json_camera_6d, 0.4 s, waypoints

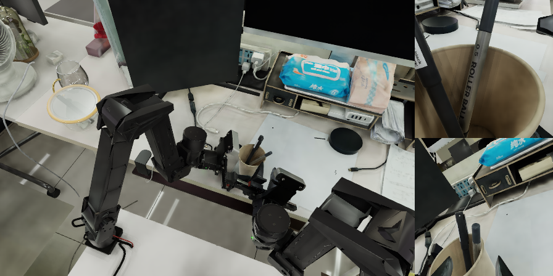R 153 80 716, 18 -74 64, 87 42 25, 34. L 119 77 810, 98 13 16, 1 77 -63, 87. Camera 726, 0 -62 -78
{"right": {"position": [0.153, 0.080, 0.716], "rotation": [0.458, -0.517, -0.723, 0.871, 0.423, 0.249], "gripper": 0.034}, "left": {"position": [0.119, 0.077, 0.810], "rotation": [0.208, -0.620, -0.757, 0.005, 0.774, -0.633], "gripper": 0.087}}

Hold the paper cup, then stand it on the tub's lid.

{"right": {"position": [0.153, 0.080, 0.716], "rotation": [0.456, -0.518, -0.724, 0.872, 0.422, 0.248], "gripper": 0.034}, "left": {"position": [0.119, 0.077, 0.810], "rotation": [0.207, -0.619, -0.757, 0.005, 0.775, -0.632], "gripper": 0.078}}
